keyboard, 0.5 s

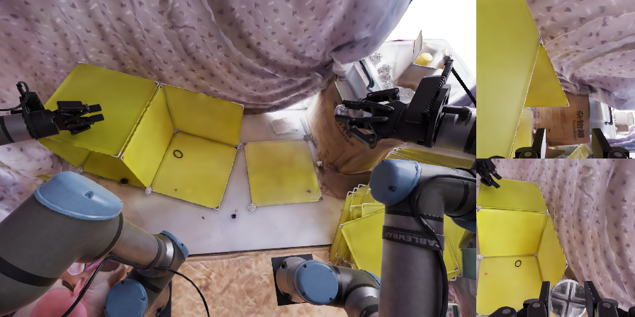R 263 427 321, -66 51 55, 49 -25 83, 35. L -407 631 441, 83 27 50, 28 -96 5, 46. Camera 1098, 5 91 42, 100 -5 0

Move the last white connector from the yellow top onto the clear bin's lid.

R> x34 L> a89 f38 s75 i3 q15 l5
